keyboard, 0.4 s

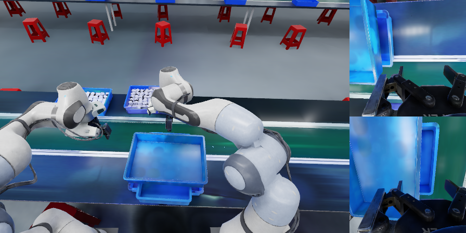R -16 756 613, 1 100 -9, 4 9 100, 88. L -380 754 520, 5 100 -1, -100 5 3, 87. Camera 1078, 1 74 67, 100 -2 0

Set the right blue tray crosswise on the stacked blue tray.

R> a1 j1 x1
